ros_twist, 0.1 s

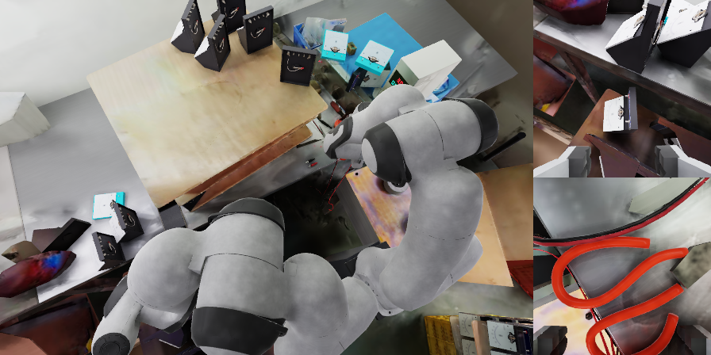R 425 -318 12, -7 -9 -99, 87 -48 -2, 78. L 273 611 126, 37 20 -91, 47 -88 0, 46. Camera 157 209 1014, 30 -15 -94, -45 -89 0

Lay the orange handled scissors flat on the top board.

right_twist: {linear: {x: -0.004, y: 0.004, z: 0.003}, angular: {x: 0.00, y: 0.00, z: 0.00}}
right_gripper: {position: 0.078}
left_twist: {linear: {x: 0.000, y: 0.000, z: 0.000}, angular: {x: 0.00, y: 0.00, z: 0.00}}
left_gripper: {position: 0.047}
